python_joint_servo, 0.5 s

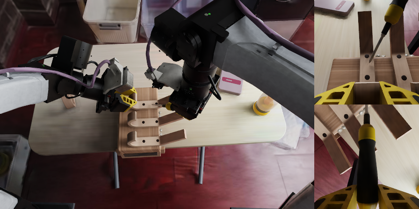R joints 43 103 98 -85 0 -17, 243 -88 172, -1 0 -100, 86 -50 0, 21. L joints -21 97 55 -15 49 49, 301 59 107, 6 -83 -55, -100 -7 1, 24. Camera 9 -23 635, 46 2 -89, 2 -100 -1
right.servo_j([0.743, 1.806, 1.717, -1.487, -0.001, -0.302])
right.gripper.move(0.021)
left.servo_j([-0.373, 1.689, 0.953, -0.264, 0.859, 0.858])
left.gripper.move(0.024)

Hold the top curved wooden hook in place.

right.servo_j([0.737, 1.811, 1.688, -1.458, 0.000, -0.309])
right.gripper.move(0.000)
left.gripper.move(0.016)
